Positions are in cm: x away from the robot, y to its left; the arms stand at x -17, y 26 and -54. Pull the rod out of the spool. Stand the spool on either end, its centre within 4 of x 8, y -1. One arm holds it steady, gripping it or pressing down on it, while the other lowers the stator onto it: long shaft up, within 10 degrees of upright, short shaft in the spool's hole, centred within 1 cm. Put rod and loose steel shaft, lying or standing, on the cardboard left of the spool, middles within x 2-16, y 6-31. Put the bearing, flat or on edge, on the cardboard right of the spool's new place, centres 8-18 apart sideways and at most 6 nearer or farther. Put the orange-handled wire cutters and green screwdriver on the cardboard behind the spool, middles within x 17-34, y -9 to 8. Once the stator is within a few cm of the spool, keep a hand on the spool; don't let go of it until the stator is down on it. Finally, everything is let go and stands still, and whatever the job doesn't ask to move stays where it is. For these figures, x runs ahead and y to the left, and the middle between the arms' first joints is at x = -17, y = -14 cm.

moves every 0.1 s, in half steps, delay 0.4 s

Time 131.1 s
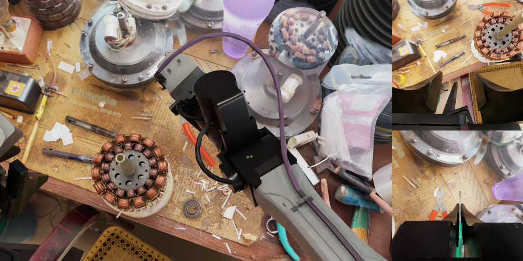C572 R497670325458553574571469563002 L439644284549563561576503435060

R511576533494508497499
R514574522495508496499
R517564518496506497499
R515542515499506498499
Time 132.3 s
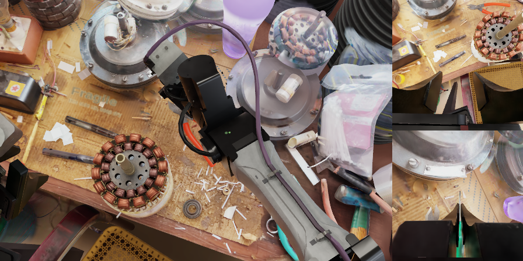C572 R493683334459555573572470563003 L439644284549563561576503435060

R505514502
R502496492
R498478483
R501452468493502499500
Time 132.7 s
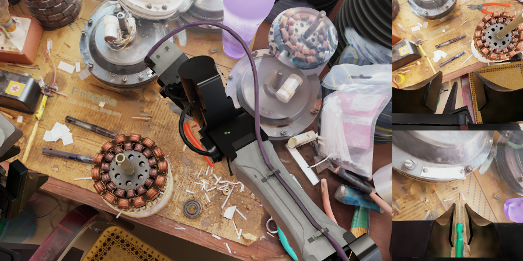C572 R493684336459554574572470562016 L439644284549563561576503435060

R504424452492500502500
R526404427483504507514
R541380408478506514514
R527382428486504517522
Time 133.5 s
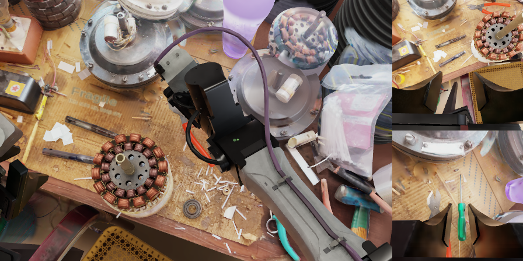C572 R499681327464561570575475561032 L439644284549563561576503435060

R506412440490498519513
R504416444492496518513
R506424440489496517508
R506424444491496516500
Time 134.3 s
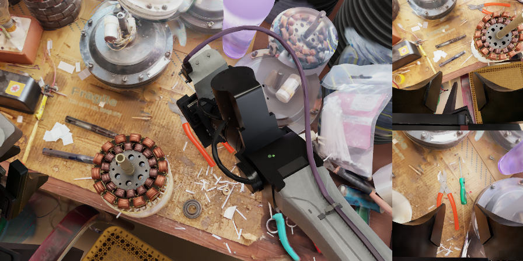C572 R505668314462565566582490557055 L439644284549563561576503435060

R501436456495494512500
R502432458497494511500
R500434462499494510500
R498436467499494510500
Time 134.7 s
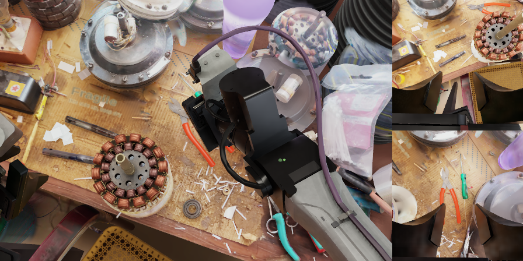C572 R507665311461565565583495556055 L439644284549563561576503435060

R497442470500494509500
R497444470500492509500
R496444471500492509500
R496442472502492508500
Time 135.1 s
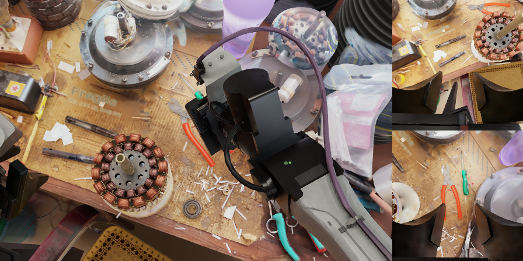C572 R507664310460566564583497555055 L439644284549563561576503435060

R495442478503494510500
R496450484504496507500
R497470490
R498494496
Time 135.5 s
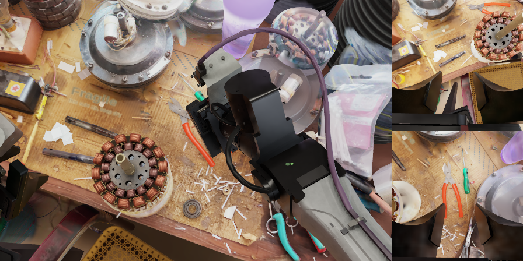C572 R508664308459567562583498556055 L439644284549563561576503435060

R499510498
R502512499
R500510500
R498510501
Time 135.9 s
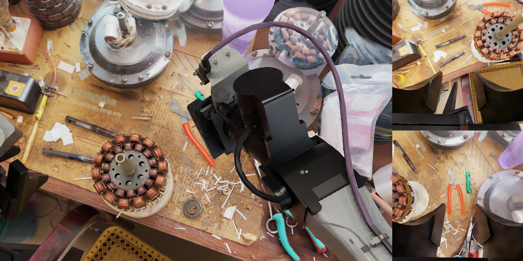C572 R507655306455563563582500558055 L439644284549563561576503435060

R499510503
R499508503
R498508501
R499508503
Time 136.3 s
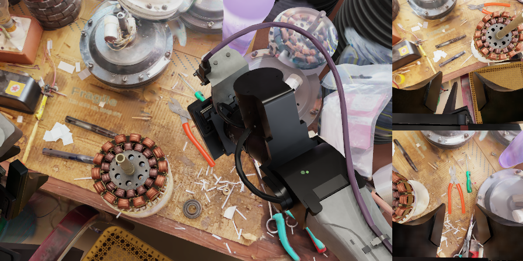C572 R507655306455564562581500558055 L439644284549563561576503435060

R499508503
R501508502
R499508503
R501508502
R501508502
R501506502
R499506503
R501506502
R501506502
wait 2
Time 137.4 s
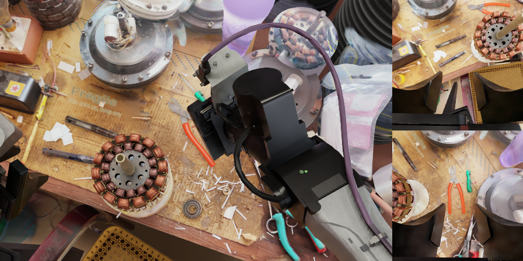C572 R507656306455564562581500558055 L439644284549563561576503435060

done
